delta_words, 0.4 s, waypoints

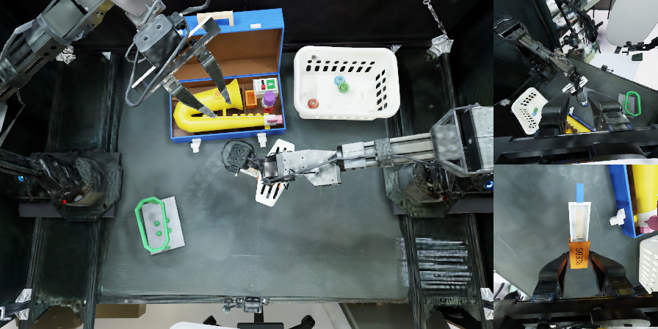R 47 769 137, -8 99 9, 37 -5 93, 35. L -56 451 199, 60 53 -60, -76 17 -62, 25. Camera 860, -2 98 22, 100 2 0

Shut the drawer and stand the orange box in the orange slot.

R right 24 up 157 near 25 tipaway 6 ccw 8 tipleft 12 close 35 L left 8 down 26 near 59 tipnear 4 ccw 28 tipright 3 close 1
